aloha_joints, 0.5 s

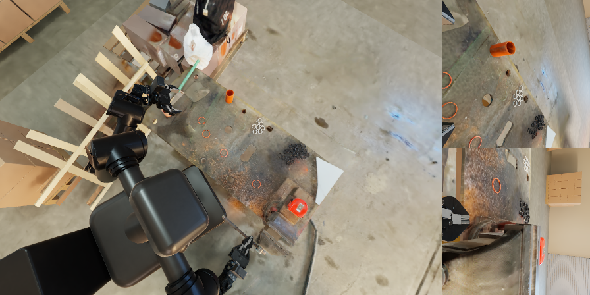R joints 65 -19 -13 -114 -18 -23 19, 196 -305 105, 90 31 -32, 33 -95 0, 0. L joints 35 7 53 -142 -2 45 -73, 257 428 236, 76 -31 -58, -38 -92 -1, 107. Camera 205 -24 1034, 12 19 -98, 85 -52 0
[0.617, 0.120, 0.929, -2.481, -0.032, 0.785, -1.276, 1.00, 1.143, -0.328, -0.231, -1.984, -0.307, -0.401, 0.336, 0.00]

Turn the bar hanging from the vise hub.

[0.617, 0.120, 0.929, -2.481, -0.032, 0.785, -1.276, 1.00, 0.961, -0.335, -0.149, -1.670, -0.288, -0.525, 0.358, 0.00]
